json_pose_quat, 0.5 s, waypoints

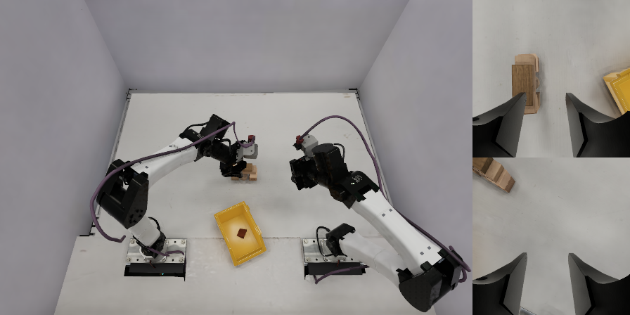R 214 -188 166, 61 33 -72, 48 -88 0, 50. L 258 13 140, -4 -75 -67, -100 6 0, 49. Camera -169 29 963, 50 0 -87, 0 -100 0
{"right": {"position": [0.214, -0.188, 0.166], "rotation": [0.092, -0.897, -0.232, -0.365], "gripper": 0.050}, "left": {"position": [0.258, 0.013, 0.140], "rotation": [0.296, 0.627, -0.663, 0.283], "gripper": 0.049}}

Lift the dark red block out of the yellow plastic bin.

{"left": {"position": [0.045, -0.005, 0.114], "rotation": [0.178, 0.699, -0.657, 0.218], "gripper": 0.050}}
